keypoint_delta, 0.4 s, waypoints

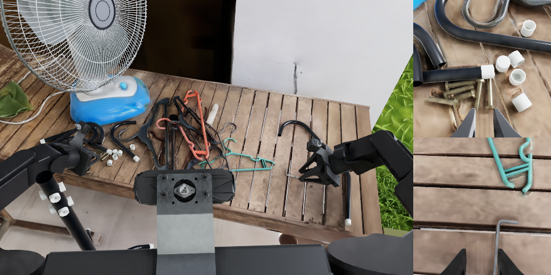R 269 764 549, -70 70 14, 20 0 98, 25. L -334 769 619, 38 71 60, 84 1 -55, 14. Camera 802, 0 74 67, 100 0 0

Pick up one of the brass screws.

R348454498493497489473467516 L515513503503499498495499503
